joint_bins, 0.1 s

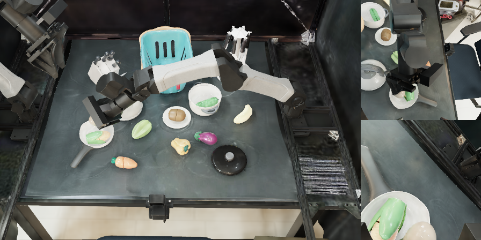R joints 4 151 138 -29 4 -38, -62 198 64, -5 74 -67, 72 49 49, 36. L joints -10 59 88 -76 5 -16, -78 272 310, -26 -64 -73, -96 10 25, 52. Camera -828 -54 1036, 62 -1 -79, -2 -100 0

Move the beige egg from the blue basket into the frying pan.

128 128 127 128 128 128 103 128 128 128 128 128 128 180
